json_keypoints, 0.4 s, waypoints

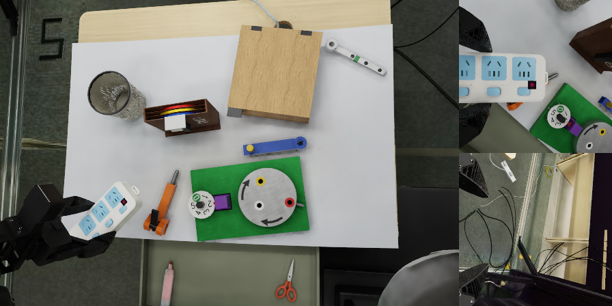R 486 -335 195, 79 22 -57, 27 -96 0, 92. L 79 604 130, 17 -31 -94, -71 -70 10, 70. Camera 147 216 865, 10 17 -98, 3 -99 -17
{"right": {"points": [391.1, -362.0, 263.6, 470.8, -281.1, 195.3, 501.2, -389.2, 195.1]}, "left": {"points": [59.6, 641.3, 242.9, 47.5, 573.2, 135.1, 111.4, 635.6, 125.9]}}

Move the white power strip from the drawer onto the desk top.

{"left": {"points": [103.6, 654.0, 185.7, 101.0, 599.8, 72.2, 151.2, 656.0, 69.2]}}
